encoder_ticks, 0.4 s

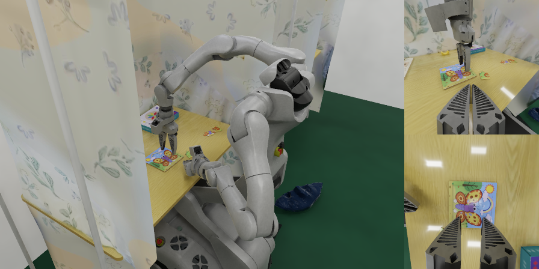R joints 21 4 -136 -70 76 -41 39, 515 8 32, 0 1 -100, 100 1 0, 63. L joints 131 34 12 -146 -16 31 5, 366 51 48, 75 -44 -50, -51 -86 0, 4. Camera -419 1022 1061, 48 -67 -56, -81 -58 0
2289,2096,497,1250,2914,1577,2492,63,3544,2440,2181,381,1870,2406,2105,4

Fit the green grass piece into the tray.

2309,2063,498,1181,2998,1556,2399,64,3544,2441,2179,381,1870,2405,2104,4
